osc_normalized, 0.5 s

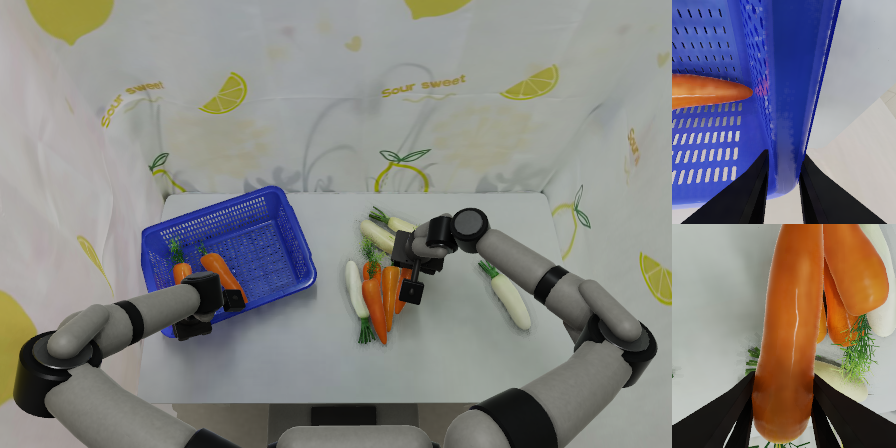R 399 -136 122, 1 1 -100, 22 98 1, 37. L 258 336 98, -21 29 -93, -91 -39 9, 21. Camera 35 24 1194, 39 0 -92, 1 -100 0

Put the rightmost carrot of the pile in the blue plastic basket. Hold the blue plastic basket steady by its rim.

[-0.005, 0.007, 0.005, 0.000, 0.000, 0.000, 0.53, 0.010, -0.001, 0.007, 0.009, -0.012, -0.006, 0.76]
